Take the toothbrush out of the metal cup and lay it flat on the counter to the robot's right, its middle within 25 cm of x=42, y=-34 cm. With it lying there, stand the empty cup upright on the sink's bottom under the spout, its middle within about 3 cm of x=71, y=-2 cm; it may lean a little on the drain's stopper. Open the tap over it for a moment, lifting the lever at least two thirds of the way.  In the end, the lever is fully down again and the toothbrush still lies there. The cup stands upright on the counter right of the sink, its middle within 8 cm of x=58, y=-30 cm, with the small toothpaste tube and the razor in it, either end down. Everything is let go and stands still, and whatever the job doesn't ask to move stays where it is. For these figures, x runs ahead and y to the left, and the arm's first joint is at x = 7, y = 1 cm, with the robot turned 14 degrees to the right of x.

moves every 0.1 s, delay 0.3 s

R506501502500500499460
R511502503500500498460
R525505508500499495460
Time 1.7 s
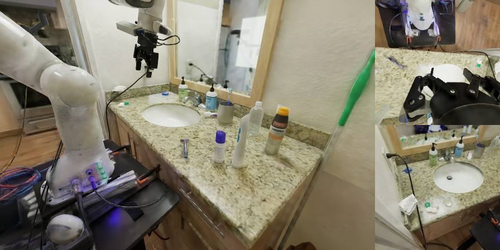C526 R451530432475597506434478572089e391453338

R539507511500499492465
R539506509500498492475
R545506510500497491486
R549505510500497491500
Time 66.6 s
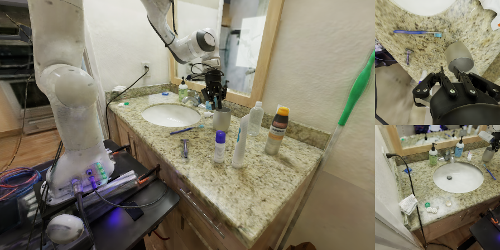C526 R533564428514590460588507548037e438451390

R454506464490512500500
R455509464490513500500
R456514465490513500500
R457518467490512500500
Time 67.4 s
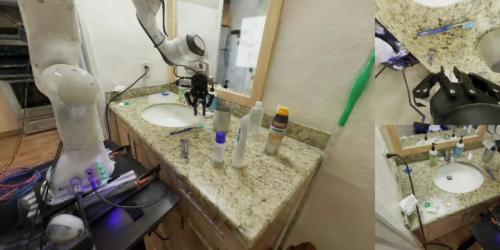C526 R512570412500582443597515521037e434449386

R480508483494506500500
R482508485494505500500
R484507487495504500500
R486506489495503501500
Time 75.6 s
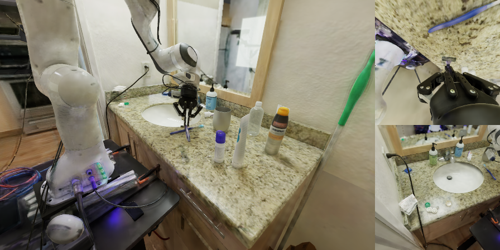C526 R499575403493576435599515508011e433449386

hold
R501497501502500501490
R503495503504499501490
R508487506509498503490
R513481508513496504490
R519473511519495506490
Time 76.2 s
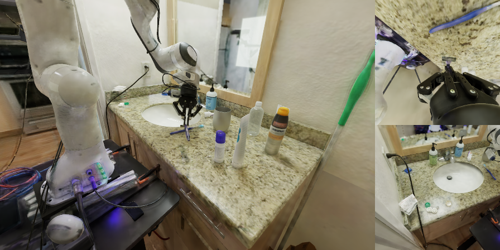C526 R499574403493576436598516508011e432448385

R524469513523494506490
R527467515525493506490
R528466515526492506490
R528467516526492506490
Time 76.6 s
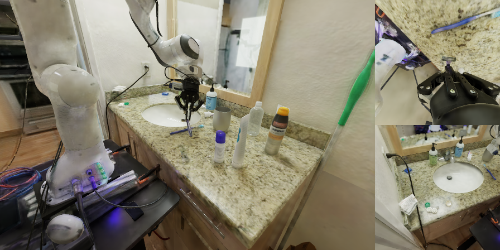C526 R502567407490584446597521515011e430447380

R528468517526492506490
R529469517526492506490
R531469517526492506490
R532471517525492506490
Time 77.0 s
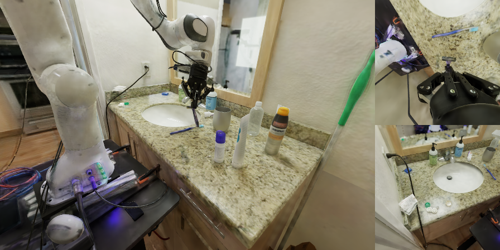C526 R508556412486594469593524529011e426445373

R533472516524492506490
R534479517523493507490
R537486518522493508490
R542496520521493509490
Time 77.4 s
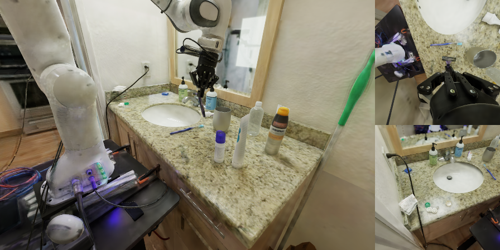C526 R515545419481598494588520544010e426445371

R546504522520492509490
R539509514513495506490
R538512513511495506490
R535511511510496506490
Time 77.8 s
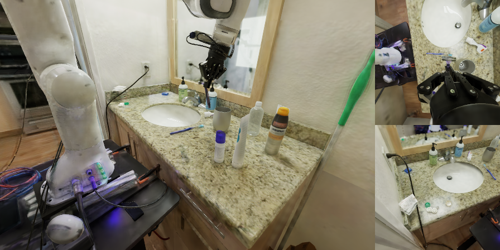C526 R524538427472594520581512557010e433447375

R533509511511497506490
R529509505507498504490
R526510502505499504490
R523509501504499504490
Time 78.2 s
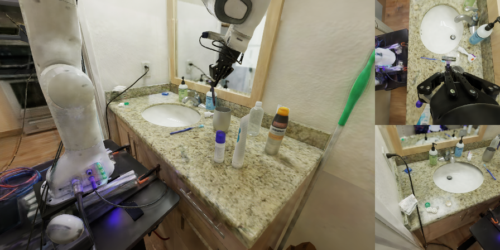C526 R530539433466589530578509562010e441450380

R521509501504499504490
R520510500503500503490
R519511499503500503490
R517511498502501503490
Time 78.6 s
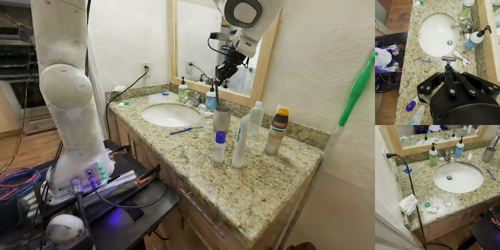C526 R535539435462585536575505566010e447453384

R516511497501501503490
R516511498501501503490
R514511497501501503490
R512511496500502503490
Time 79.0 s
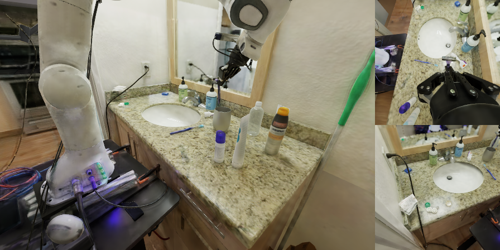C526 R537539437461583540574503567010e450455385

R511511494498502502490
R509511493498502502490
R508511493498502502490
R508511493497503502490
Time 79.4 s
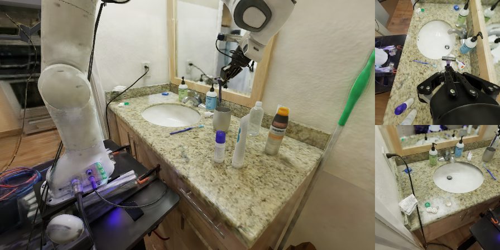C526 R539539438459581541573502568010e452457386

R508511493497503502490
R508511493497503502490
R508511493497503502490
R508512492497503502490
R507512492497503502490
R507511493497503502490
R505508495498502502490
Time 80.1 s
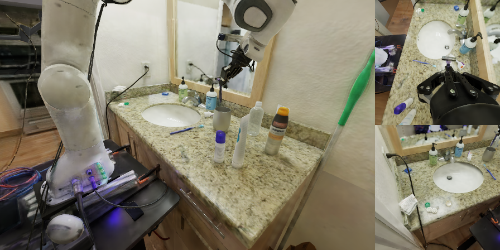C526 R539539438459581541573502569010e453457386

R505507496498502501490
R505506496498502501490
R505506495498502501490
R505507495498502501490
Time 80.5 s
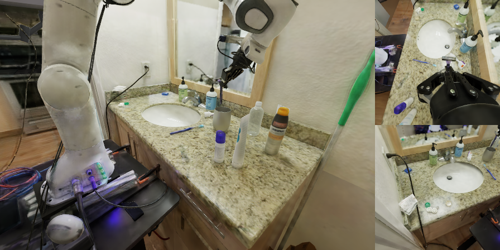C526 R540540438459581541573502568010e454457386

R504507495498502501490
R504507495498502502490
R504507495498502502490
R504507495498502501490
R505507495498503501490
R505507496498503501490
R505507496498503501490
R505507496498503501490
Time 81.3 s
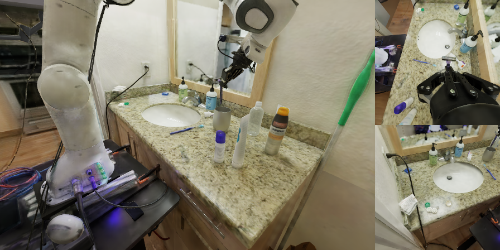C526 R540540437459581541573503568010e454458387

R505507496498503501490
R505509496498503501490
R506510497498502501490
R506516499498502501490
R506521501
R506531502
R507539502
R506545501
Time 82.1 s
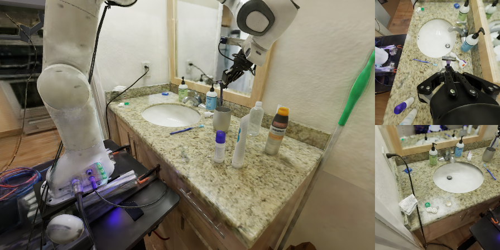C526 R540543436458581541573504568010e456459387

R504548500
R502546499
R501542498
R501534498
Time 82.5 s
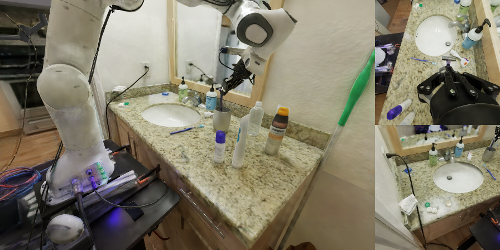C526 R541553437457581540574506567010e459461389

R501527498
R501519498
R501514499
R501509499501501498516
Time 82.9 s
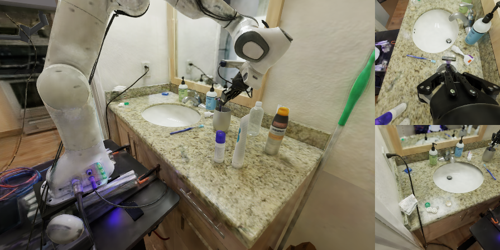C526 R542564437457581540574506567010e461464391

R501506499500501498516
R501505498500501498516
R500505498500501498506
R500505498
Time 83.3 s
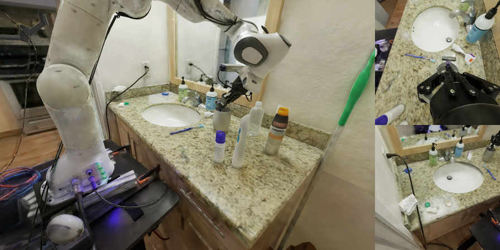C526 R542566438457581540574506567023e462465392

R500505498
R500505498
R500505498
R499504498
R499502499
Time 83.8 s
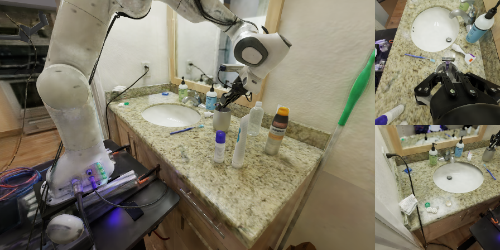C526 R542566437457581540574506567027e462465392

hold
R499494499
R500489498
R503478495
